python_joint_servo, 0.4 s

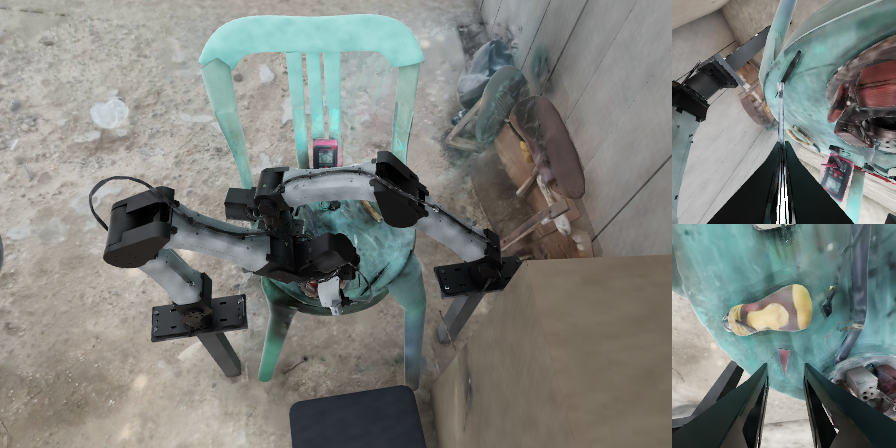R joints 74 140 124 -74 0 89, 128 124 31, 0 -1 -100, -26 -97 1, 39. L joints -93 80 40 -7 -22 113, 42 -29 95, 34 -65 -68, 41 76 -51, 5. Camera -434 94 1055, 51 -9 -86, -16 -99 1
right.servo_j([1.298, 2.450, 2.158, -1.292, 0.002, 1.560])
right.gripper.move(0.039)
left.servo_j([-1.628, 1.404, 0.692, -0.122, -0.390, 1.978])
left.gripper.move(0.005)

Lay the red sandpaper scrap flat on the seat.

right.servo_j([1.301, 2.459, 2.103, -1.229, -0.007, 1.565])
right.gripper.move(0.038)
left.gripper.move(0.000)
